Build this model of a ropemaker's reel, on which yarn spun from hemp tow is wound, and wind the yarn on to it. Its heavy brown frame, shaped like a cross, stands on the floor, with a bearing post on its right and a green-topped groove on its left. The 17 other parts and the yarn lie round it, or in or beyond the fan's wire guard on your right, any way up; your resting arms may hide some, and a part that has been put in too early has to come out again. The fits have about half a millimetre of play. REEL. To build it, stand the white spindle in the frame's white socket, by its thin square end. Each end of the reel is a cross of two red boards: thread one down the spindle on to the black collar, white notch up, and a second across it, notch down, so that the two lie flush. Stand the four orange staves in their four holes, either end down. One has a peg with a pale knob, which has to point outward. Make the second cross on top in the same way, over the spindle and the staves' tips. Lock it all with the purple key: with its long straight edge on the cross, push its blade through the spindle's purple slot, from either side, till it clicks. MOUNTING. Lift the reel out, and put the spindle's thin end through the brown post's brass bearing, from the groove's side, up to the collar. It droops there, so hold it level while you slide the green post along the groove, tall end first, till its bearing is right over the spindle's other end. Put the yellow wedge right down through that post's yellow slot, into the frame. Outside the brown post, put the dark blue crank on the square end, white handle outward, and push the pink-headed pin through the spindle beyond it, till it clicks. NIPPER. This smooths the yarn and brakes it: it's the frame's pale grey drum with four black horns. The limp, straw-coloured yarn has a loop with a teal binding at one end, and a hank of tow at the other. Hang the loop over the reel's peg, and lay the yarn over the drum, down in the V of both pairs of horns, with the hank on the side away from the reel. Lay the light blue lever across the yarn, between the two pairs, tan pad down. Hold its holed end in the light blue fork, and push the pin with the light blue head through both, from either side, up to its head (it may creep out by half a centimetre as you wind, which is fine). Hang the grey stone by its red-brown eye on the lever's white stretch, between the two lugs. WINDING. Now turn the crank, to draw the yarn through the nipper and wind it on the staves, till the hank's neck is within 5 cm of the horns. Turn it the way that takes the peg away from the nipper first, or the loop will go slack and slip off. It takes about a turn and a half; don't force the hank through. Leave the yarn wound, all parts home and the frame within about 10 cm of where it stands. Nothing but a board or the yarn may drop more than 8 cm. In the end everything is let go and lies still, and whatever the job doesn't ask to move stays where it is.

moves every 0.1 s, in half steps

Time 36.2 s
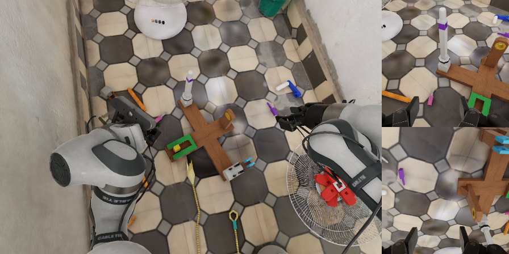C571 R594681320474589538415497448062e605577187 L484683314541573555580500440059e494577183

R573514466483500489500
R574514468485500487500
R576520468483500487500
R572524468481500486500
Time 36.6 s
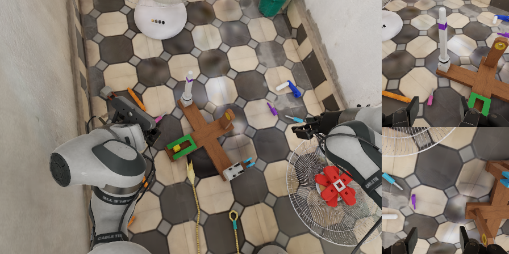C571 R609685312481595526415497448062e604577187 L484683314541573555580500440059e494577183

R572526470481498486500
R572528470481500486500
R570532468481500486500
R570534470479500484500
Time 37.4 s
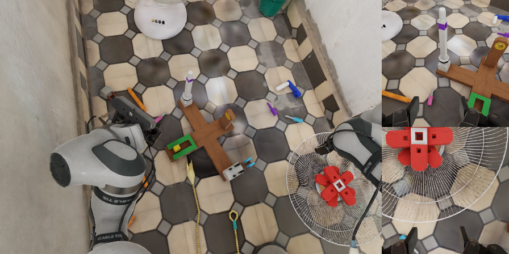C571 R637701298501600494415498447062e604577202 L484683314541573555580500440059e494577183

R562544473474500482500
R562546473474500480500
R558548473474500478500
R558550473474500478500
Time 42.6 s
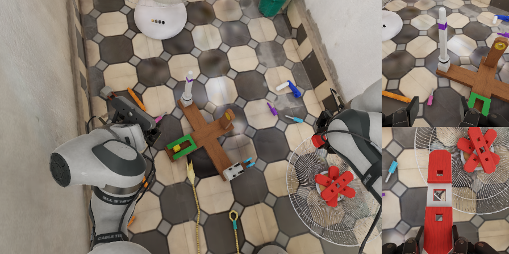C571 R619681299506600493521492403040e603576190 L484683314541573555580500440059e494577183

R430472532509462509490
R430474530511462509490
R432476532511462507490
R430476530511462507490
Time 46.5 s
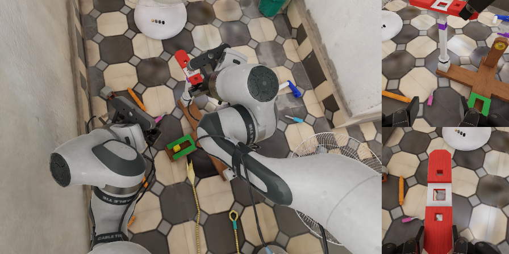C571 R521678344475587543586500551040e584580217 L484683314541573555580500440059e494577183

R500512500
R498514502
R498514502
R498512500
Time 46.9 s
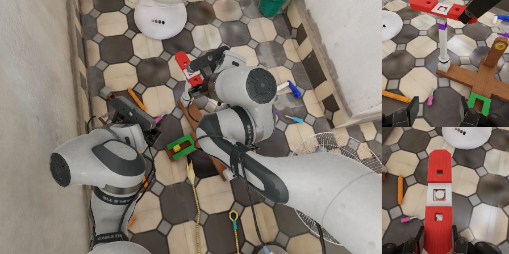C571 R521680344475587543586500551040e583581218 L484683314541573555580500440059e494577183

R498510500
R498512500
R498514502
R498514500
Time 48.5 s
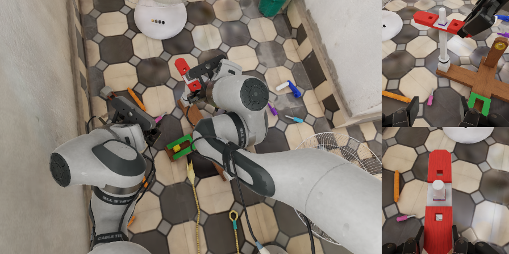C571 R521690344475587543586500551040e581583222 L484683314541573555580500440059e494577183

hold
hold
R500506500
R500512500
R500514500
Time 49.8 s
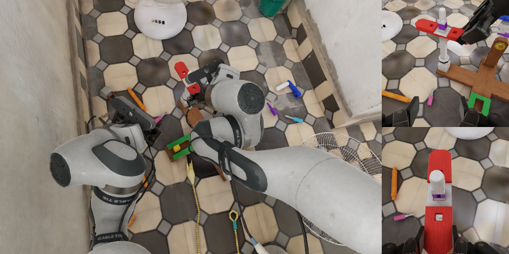C571 R521696344474587543586500551040e579584225 L484683314541573555580500440059e494577183

R500514500
R500514500
R498514500
R498514500
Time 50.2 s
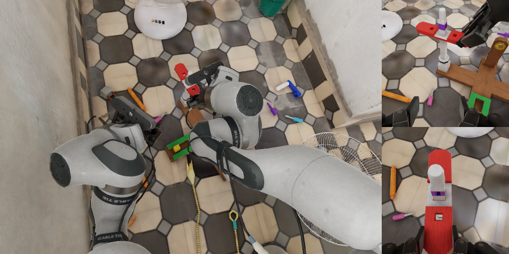C571 R521699344474587543586500551040e578585226 L484683314541573555580500440059e494577183

R500514500
R500514500
R500512500
R500514500
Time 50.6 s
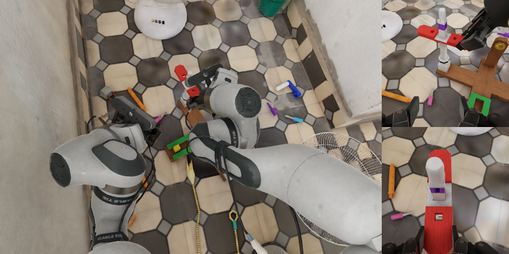C571 R521702344474587543586500551040e577586228 L484683314541573555580500440059e494577183

R500514500
R500514502
R500514502
R498514500
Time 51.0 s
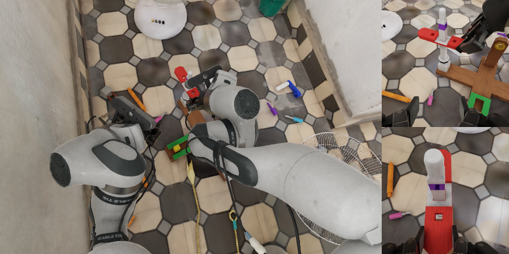C571 R521704344474587543586500551040e577587229 L484683314541573555580500440059e494577183

R498512500
R498512500
R500514502
R500514502
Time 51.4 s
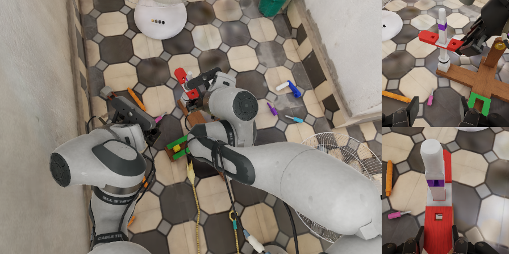C571 R521707344474587543586500551040e576588230 L484683314541573555580500440059e494577183

R500514502
R500512500
R500512500
R500514500
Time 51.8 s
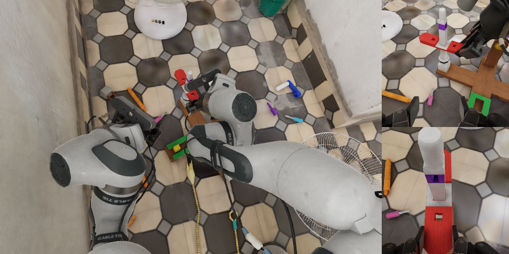C571 R521709344474587543586500551040e575589232 L484683314541573555580500440059e494577183

R498514500
R500514500
R500514502
R500514502
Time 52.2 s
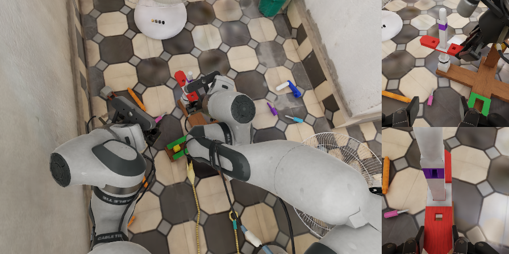C571 R521712344474587543586500551040e575590233 L484683314541573555580500440059e494577183

R498512502
R498512500
R498514500
R500514502
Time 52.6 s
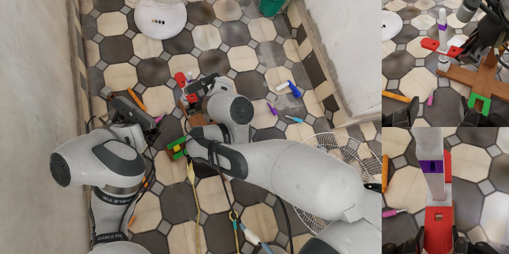C571 R521715344474587543586500551040e575591235 L484683314541573555580500440059e494577183

R500514502
R500512502
R498512502
R498514502
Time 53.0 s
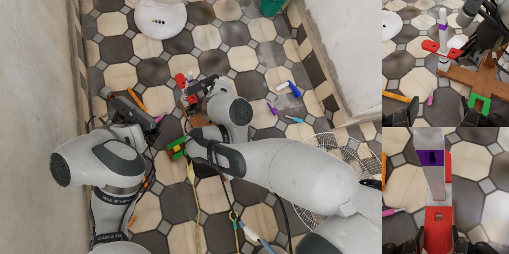C571 R521717344474587543586500551040e574592237 L484683314541573555580500440059e494577183

R498514502
R500514500
R498512500
R498514500
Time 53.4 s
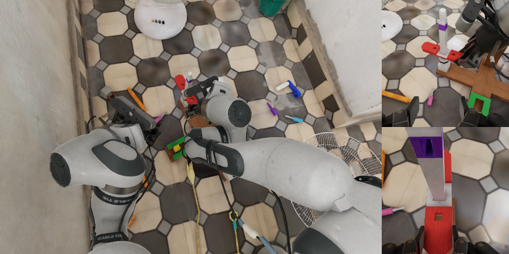C571 R521720344474587543586500551040e574593238 L484683314541573555580500440059e494577183

R500514502
R500514502
R498514502
R498508502
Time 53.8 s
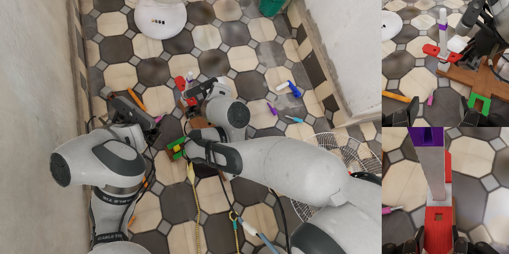C571 R521723344474587543586500551040e574594240 L484683314541573555580500440059e494577183

R498510502
R500510502
R498514500
R498514500
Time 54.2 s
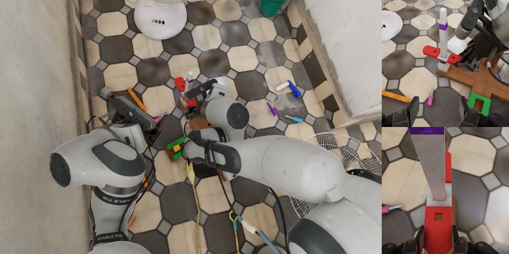C571 R521725344474587543586500551040e573595241 L484683314541573555580500440059e494577183

R498506502
hold
hold
hold
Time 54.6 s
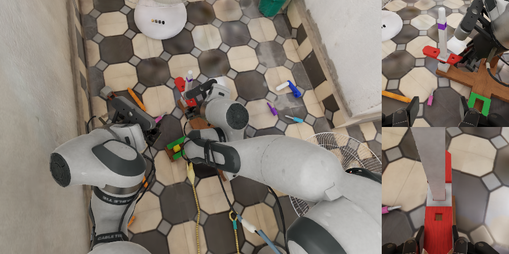C571 R521725344474587543586500551040e573596242 L484683314541573555580500440059e494577183

hold
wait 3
R500500500500500500514
R500500498500500500510
R500500498500500500510
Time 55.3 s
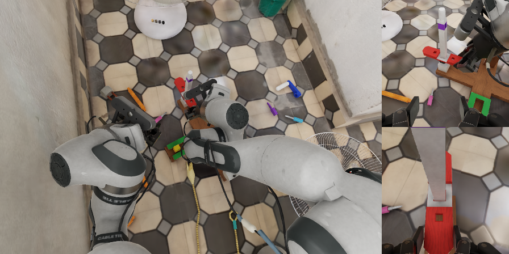C571 R521725344474587543586500551048e573596242 L484683314541573555580500440059e494577183

hold
hold
hold
R507480489
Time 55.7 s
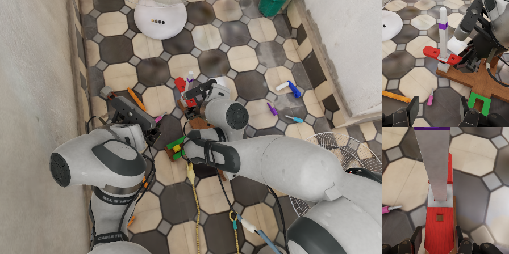C571 R521725344474587543586500551050e574595241 L484683314541573555580500440059e494577183

R513462481
R518440472498502500511
R520434470496504500511
R520428478492508503509
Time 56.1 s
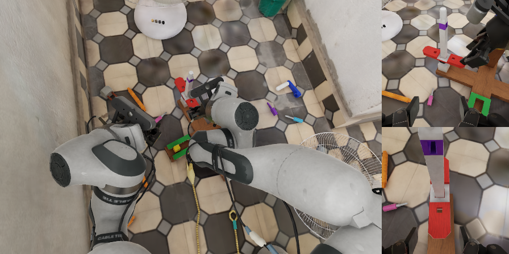C571 R524713340474587542587502549061e577588231 L484683314541573555580500440059e494577183

R523426482488512505500
R535430485488512505500
R543436483488512505500
R552448476488514505500
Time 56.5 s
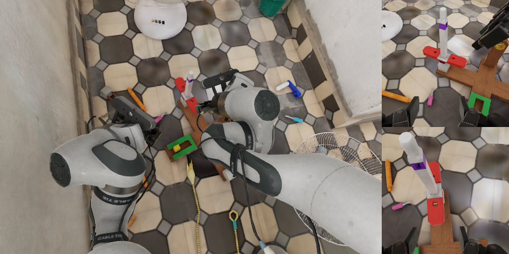C571 R532698337474589538591509540062e584582220 L484683314541573555580500440059e494577183

R558452475488514503500
R564458473488514503500
R566462473488514503500
R568466472490514505500
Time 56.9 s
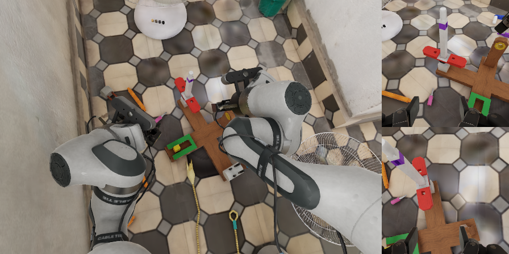C571 R545689332475591533594515529062e591578210 L484683314541573555580500440059e494577183

R568470470490514505500
R570476468488514503500
R570476470488514503500
R574478472488514503500
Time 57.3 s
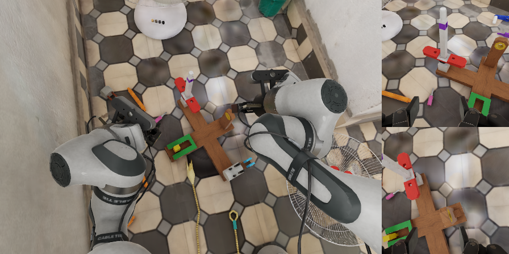C571 R560684326475593529596520518062e597576201 L484683314541573555580500440059e494577183

R574482468490514503500
R574486468490514503500
R574486470490514503500
R574488470488514503500
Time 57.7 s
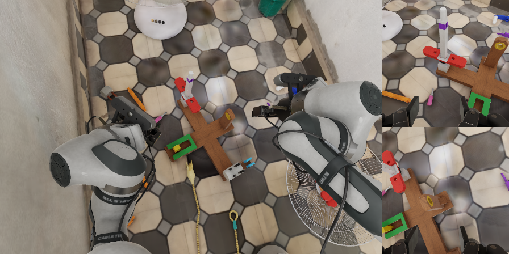C571 R575681320475594524597524506062e601576193 L484683314541573555580500440059e494577183

R574490470488514501500
R574494468488514501500
R574494470488514501500
R576496470490514503500
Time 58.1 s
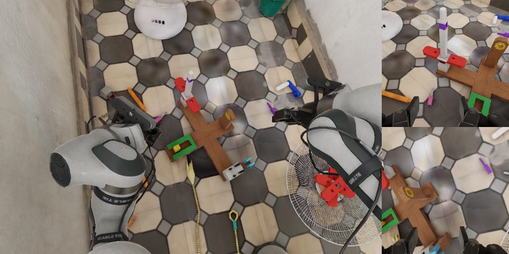C571 R591679314476595519596526493062e603576189 L484683314541573555580500440059e494577183

R574496470490514501500
R576500468488514501500
R576500468488514501500
R576500472490514501500
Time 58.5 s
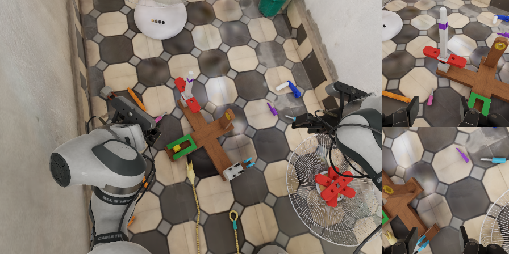C571 R607679308476596515595526481062e604577186 L484683314541573555580500440059e494577183

R574502472490514501500
R574506470488514501500
R576506470488516499500
R576510472488516499500
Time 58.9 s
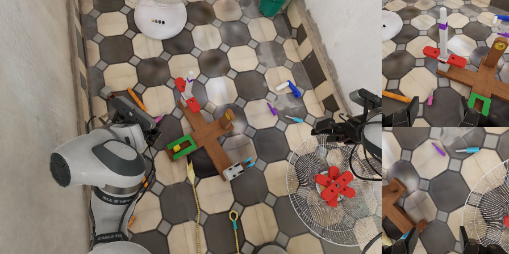C571 R622680302477597510592525469062e605577187 L484683314541573555580500440059e494577183

R574512474488514499500
R576514474488514499500
R576514474488514499500
R572516472488514501500
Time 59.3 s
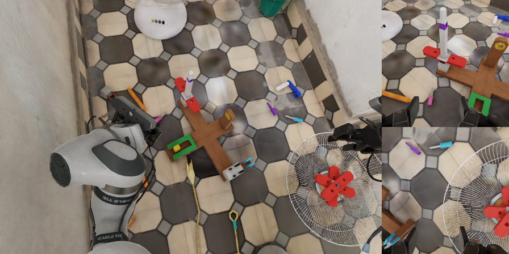C571 R637683296477597505587523457062e606577190 L484683314541573555580500440059e494577183

R574518472488514499500
R574522474490514499500
R572524472490514499500
R572528472488516499500
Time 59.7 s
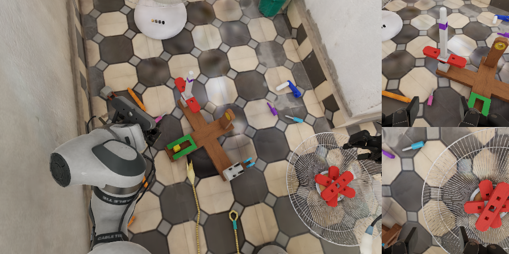C571 R653688291478597500582519446062e608577197 L484683314541573555580500440059e494577183

R570528474488514499500
R568534476488514497500
R568536474490514499500
R564540477490516499500
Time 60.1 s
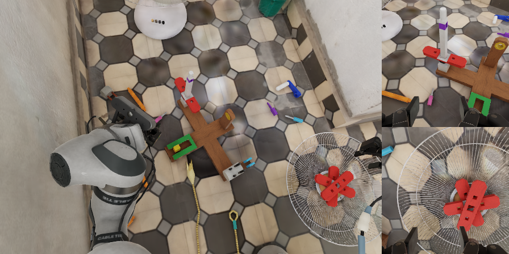C571 R667696285478598495576514436062e610578206 L484683314541573555580500440059e494577183

R563544479490516499500
R557552481490514497500
R555556484490514497500
R547562484490514497500
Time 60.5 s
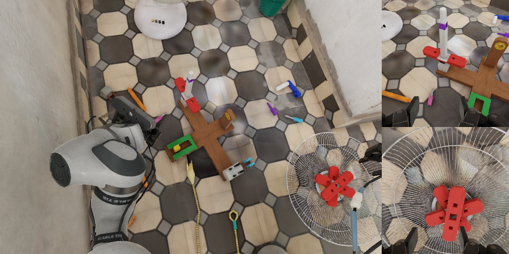C571 R678707281479597490568507427062e613582219 L484683314541573555580500440059e494577183

R543564486490516497500
R531568491490514497500
R524570494490514497500
R512554499492510499500
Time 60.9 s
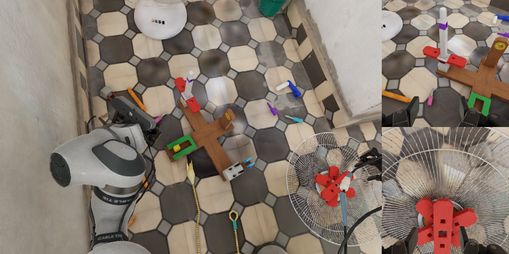C571 R684721278480597485561500421062e616587230 L484683314541573555580500440059e494577183

R508536501496508498500
R506510502
hold
hold
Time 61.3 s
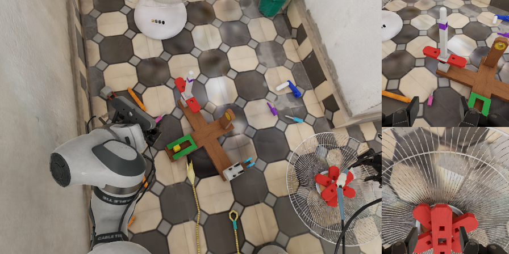C571 R684724279480597485558499419062e617590234 L484683314541573555580500440059e494577183

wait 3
R496522494
R493544491
R489566487500500502500
R489568489
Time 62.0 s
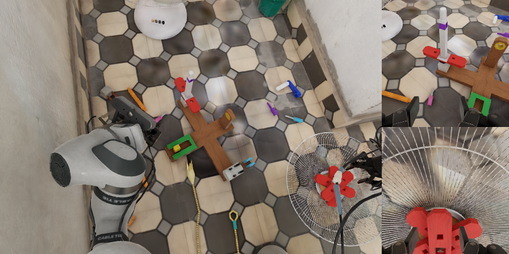C571 R683734276479596484558499419062e618592237 L484683314541573555580500440059e494577183

R491550493
R492536497
R494514500
R498504500
